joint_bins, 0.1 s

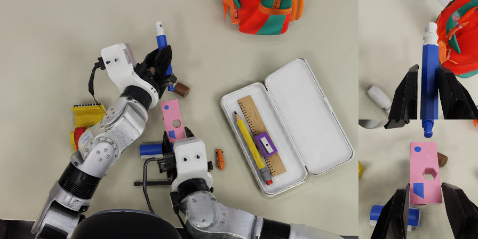R joints -37 -42 65 -30 57 2 -62, 281 -23 53, 90 29 -33, 28 -96 -7, 30. L joints -46 11 -17 7 -72 19 41, 422 9 91, 90 -30 -32, -1 -75 67, 16. Camera 60 -42 913, 28 2 -96, 6 -100 0

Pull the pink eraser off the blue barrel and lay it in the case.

127 94 119 124 150 127 153 2 128 128 128 128 128 128 128 0
